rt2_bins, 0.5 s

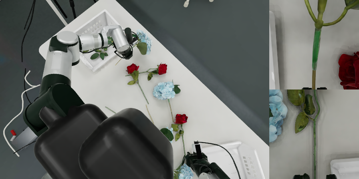R 245 -363 140, 19 25 -95, 80 -60 0, 23. L 398 362 118, 10 0 -99, -2 -100 0, 3. Camera 153 20 1056, 13 13 -98, 72 -69 0

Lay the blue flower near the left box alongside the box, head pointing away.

0 128 128 128 128 128 128 186 129 128 106 127 127 127 255
